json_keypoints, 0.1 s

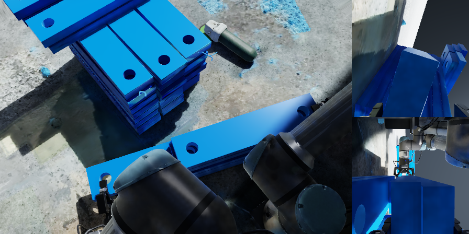R 216 -618 184, 28 96 3, -1 -3 100, 69. L 413 75 140, 93 -38 -1, 12 27 95, 88. Camera 121 13 1100, 34 -24 -91, -57 -82 0
{"right": {"points": [183.0, -733.2, 180.4, 216.3, -616.7, 139.3, 215.8, -619.2, 228.3]}, "left": {"points": [301.6, 120.6, 141.0, 419.1, 90.1, 191.5, 406.4, 60.7, 88.8]}}

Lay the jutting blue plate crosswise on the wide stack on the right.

{"right": {"points": [179.2, -744.5, 179.4, 212.5, -628.6, 158.9, 212.2, -629.9, 206.8]}, "left": {"points": [301.6, 120.7, 141.2, 419.1, 90.2, 191.6, 406.4, 60.8, 88.9]}}
